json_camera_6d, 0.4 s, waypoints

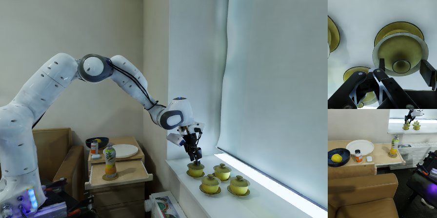R 163 273 1008, 25 94 22, -38 -11 92, 53. Camera 558, -1 -99 -13
{"arm": {"position": [0.163, 0.273, 1.008], "rotation": [-0.891, 0.315, -0.328, -0.378, -0.113, 0.919], "gripper": 0.053}}

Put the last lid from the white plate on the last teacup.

{"arm": {"position": [0.156, 0.236, 1.000], "rotation": [-0.891, 0.316, -0.327, -0.377, -0.112, 0.919], "gripper": 0.085}}
